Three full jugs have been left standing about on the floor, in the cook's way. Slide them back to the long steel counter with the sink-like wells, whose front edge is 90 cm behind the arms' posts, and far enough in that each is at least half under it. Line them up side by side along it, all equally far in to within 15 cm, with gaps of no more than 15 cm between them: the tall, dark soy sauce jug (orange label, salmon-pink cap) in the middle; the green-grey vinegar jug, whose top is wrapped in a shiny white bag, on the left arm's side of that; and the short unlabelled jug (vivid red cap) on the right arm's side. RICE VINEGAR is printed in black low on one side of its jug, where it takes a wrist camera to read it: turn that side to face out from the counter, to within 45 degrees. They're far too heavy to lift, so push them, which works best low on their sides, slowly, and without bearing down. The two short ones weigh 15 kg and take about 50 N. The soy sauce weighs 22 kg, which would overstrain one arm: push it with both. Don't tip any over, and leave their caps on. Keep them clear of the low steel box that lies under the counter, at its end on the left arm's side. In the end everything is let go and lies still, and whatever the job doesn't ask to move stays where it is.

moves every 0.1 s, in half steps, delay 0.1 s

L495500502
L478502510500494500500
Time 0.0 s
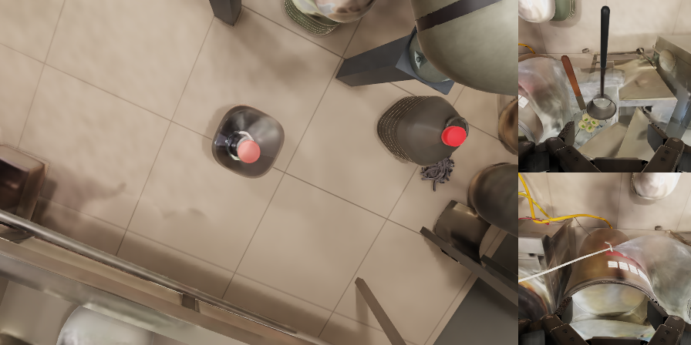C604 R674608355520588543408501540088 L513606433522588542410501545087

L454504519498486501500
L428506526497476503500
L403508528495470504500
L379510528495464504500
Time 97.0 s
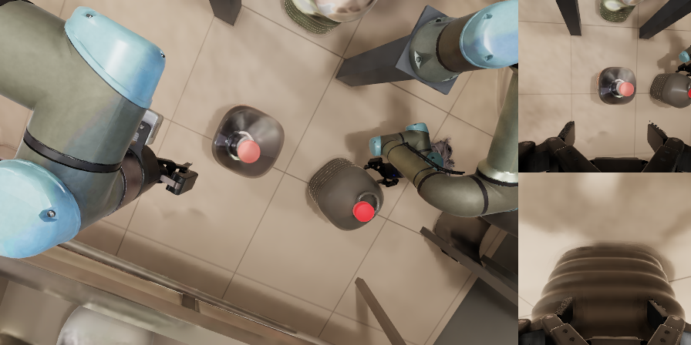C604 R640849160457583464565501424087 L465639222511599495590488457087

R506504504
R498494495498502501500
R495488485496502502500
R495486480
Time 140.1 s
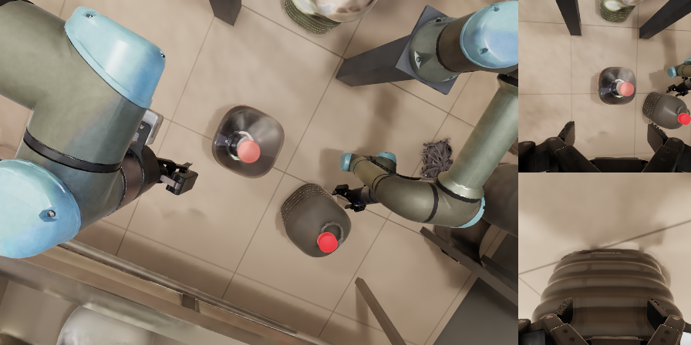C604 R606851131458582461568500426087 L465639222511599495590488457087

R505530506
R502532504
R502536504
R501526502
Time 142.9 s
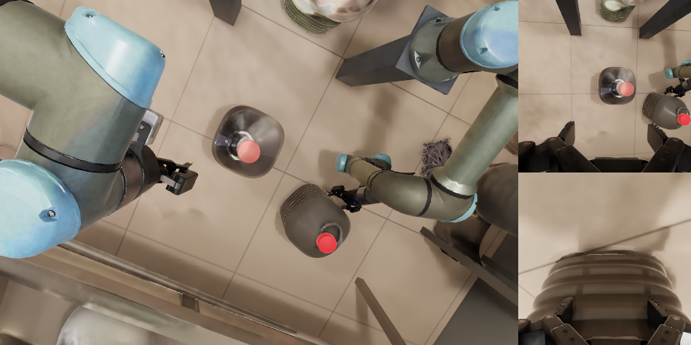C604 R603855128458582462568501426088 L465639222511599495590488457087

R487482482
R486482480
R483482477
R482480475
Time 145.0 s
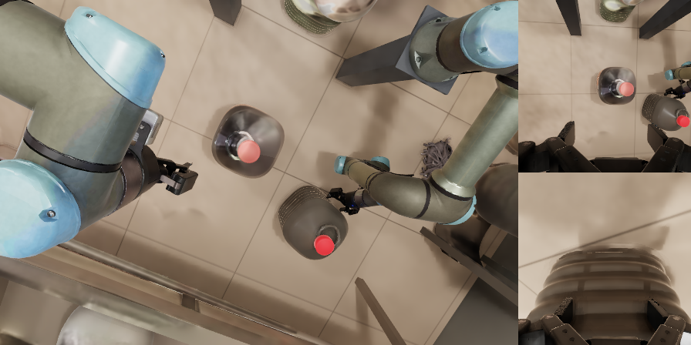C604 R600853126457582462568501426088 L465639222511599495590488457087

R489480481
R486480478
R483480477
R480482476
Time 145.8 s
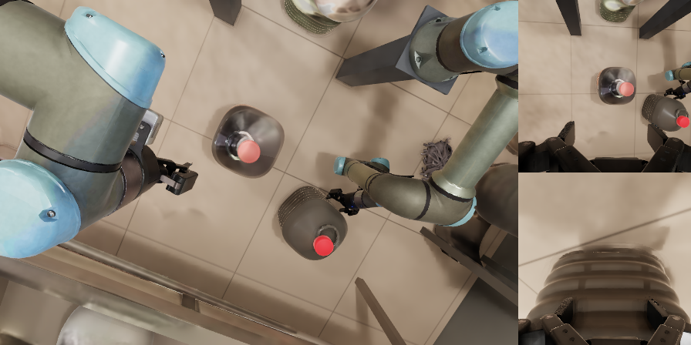C604 R601853127458583463568502427087 L465639222511599495590488457087

R500500500500500500500
R500500500
R508502507
R506502504
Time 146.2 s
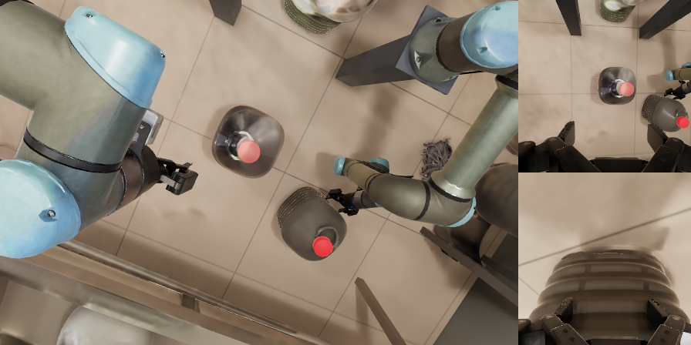C604 R600853125458583463568501427087 L465639222511599495590488457087

hold
R496492491496502500500
R488484483494502501500
R487482482494502501500
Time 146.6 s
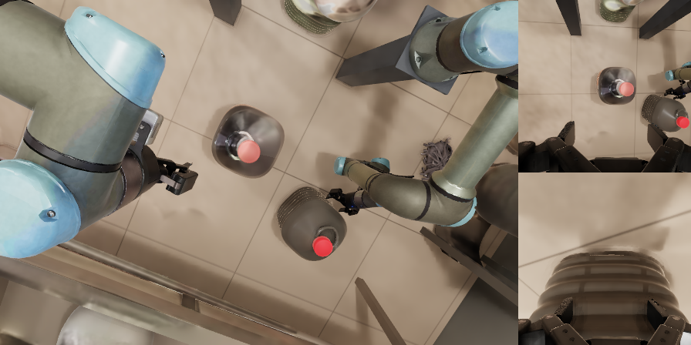C604 R600852125458583462568501426087 L465639222511599495590488457087

R491484484
R493486484
R490484483
R486484480
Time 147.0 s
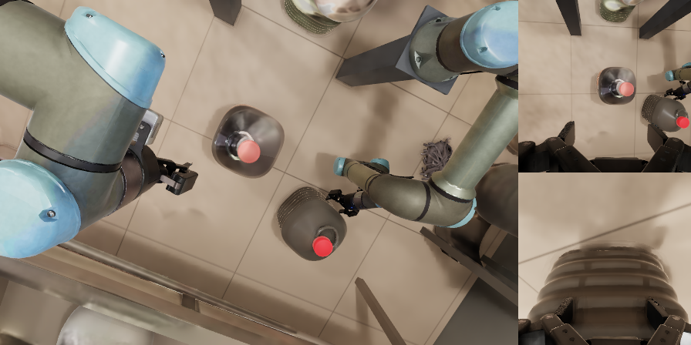C604 R599851124458582462568500426088 L465639222511599495590488457087

R486482478
R482484475
R478478466
R477482469
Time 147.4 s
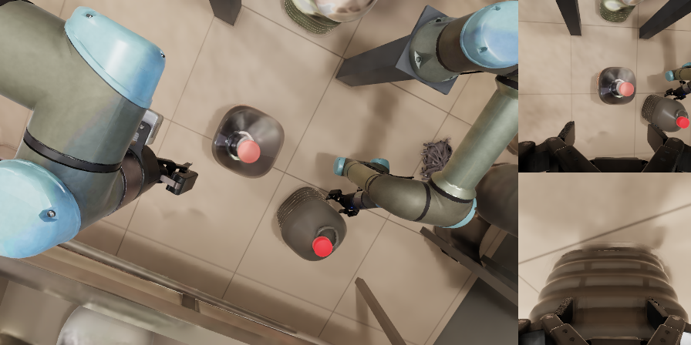C604 R599852125458583462568501426087 L465639222511599495590488457087

R500500500500500500500
R500500500
R511506510
R508504507
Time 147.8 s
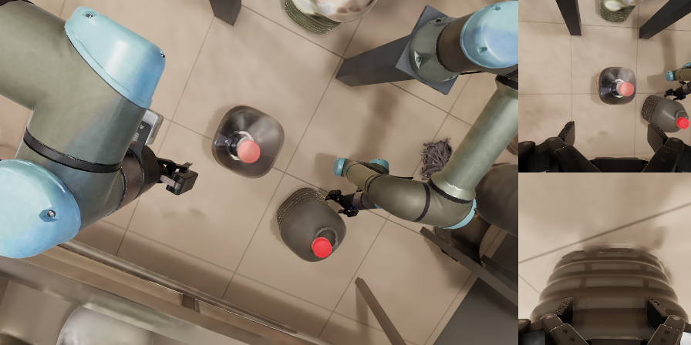C604 R599851124458583462568501426087 L465639222511599495590488457087

R504504505
R495492494496502502500
R490484483495504502500
R490484483
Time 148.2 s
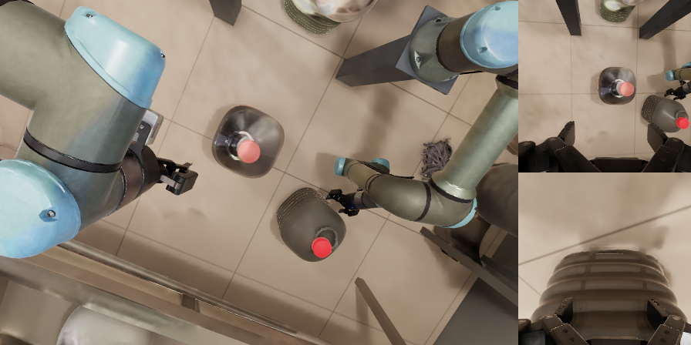C604 R599851125458582462567500426087 L465639222511599495590488457087

R493486484
R494488487
R493486485
R490486483
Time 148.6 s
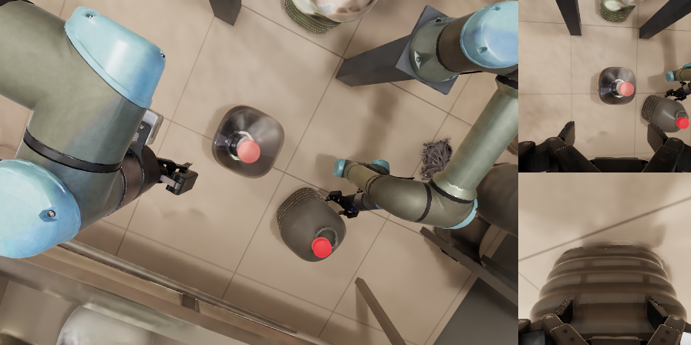C604 R599850123457582462567500425087 L465639222511599495590488457087

R487486482
R485484481
R481480471
R480484474
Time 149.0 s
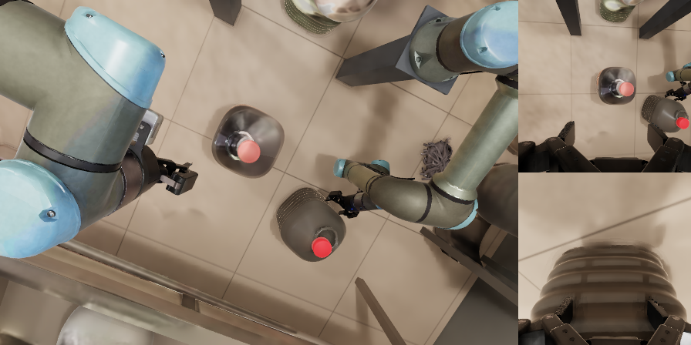C604 R598850123457582462567501426088 L465639222511599495590488457087

R478480470
R476482471
R475478469
R475482469
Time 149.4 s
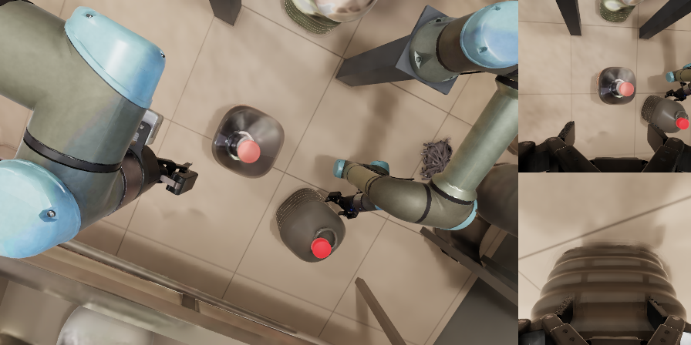C604 R598850123458583463567501426087 L465639222511599495590488457087

R500500500500500500500
R500500500
R504500500
hold
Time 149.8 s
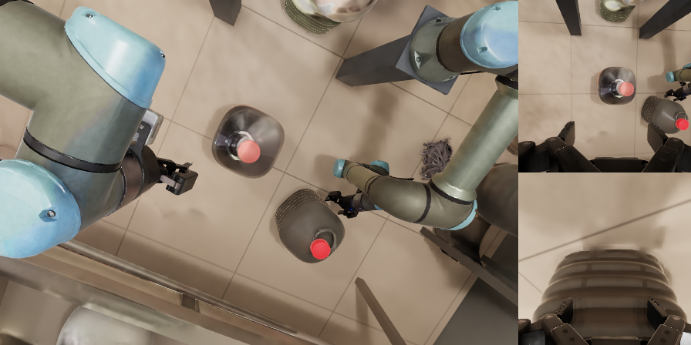C604 R598850123458583463567501426087 L465639222511599495590488457087

R503502501
R499490492496502502500
R494482483494504501500
R492480482
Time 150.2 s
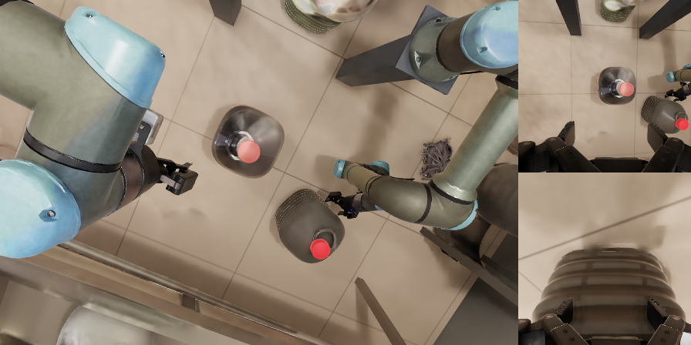C604 R598849123457582462567500425087 L465639222511599495590488457087

R492482482
R492488488
R492488486
R488488483
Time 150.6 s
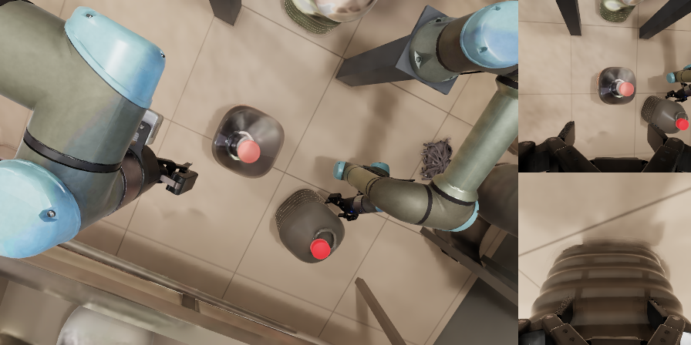C604 R598848121457582462566500425087 L465639222511599495590488457087

R487486482
R485484481
R480484476
R476480471
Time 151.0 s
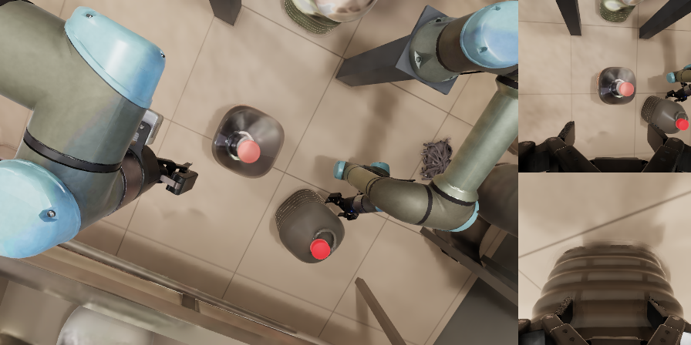C604 R598848121457582462566500425087 L465639222511599495590488457087

R477484473
R474478468
R473482468
R474478468
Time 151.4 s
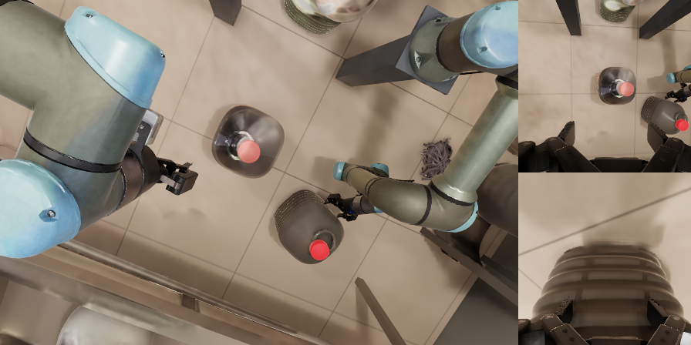C604 R597848121458582462566500425087 L465639222511599495590488457087

R474480472
R476476471
R473478470
R500500500500500500500
